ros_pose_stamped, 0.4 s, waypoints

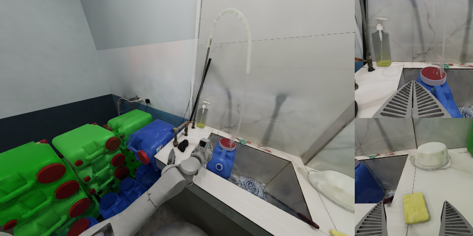R 71 -635 98, 76 -29 -57, -46 -87 -17, 119. L 548 -194 143, 78 -54 -31, -57 -82 0, 0. Base. Camera 49 24 637, 87 0 -50, 0 -100 0
right_pose: {position: {x: 0.0714, y: -0.6352, z: 0.0977}, orientation: {x: 0.851, y: -0.252, z: 0.460, w: 0.035}}
right_gripper: {position: 0.1193}
left_pose: {position: {x: 0.5477, y: -0.1940, z: 0.1428}, orientation: {x: 0.773, y: -0.240, z: 0.561, w: 0.175}}
left_gripper: {position: 0.0000}
base: {forward: 0.0000, left: 0.0000, turn_left: 0.000}

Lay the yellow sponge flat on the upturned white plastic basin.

right_pose: {position: {x: 0.0685, y: -0.6224, z: 0.0678}, orientation: {x: 0.893, y: -0.154, z: 0.418, w: 0.067}}
right_gripper: {position: 0.1197}
left_pose: {position: {x: 0.5479, y: -0.1938, z: 0.1427}, orientation: {x: 0.774, y: -0.239, z: 0.559, w: 0.175}}
